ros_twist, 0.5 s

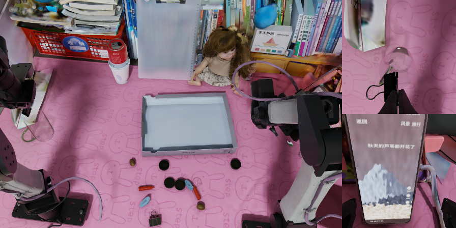R 354 -386 91, 39 -81 -43, -88 -46 6, 88. L 239 425 169, 21 9 -97, 19 -98 -5, 1. Camera -213 -49 834, 58 7 -81, 12 -99 0

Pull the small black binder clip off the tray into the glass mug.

right_twist: {linear: {x: 0.000, y: 0.001, z: 0.001}, angular: {x: 0.00, y: -0.01, z: 0.00}}
right_gripper: {position: 0.089}
left_twist: {linear: {x: 0.001, y: 0.000, z: -0.001}, angular: {x: -0.01, y: 0.00, z: 0.00}}
left_gripper: {position: 0.000}
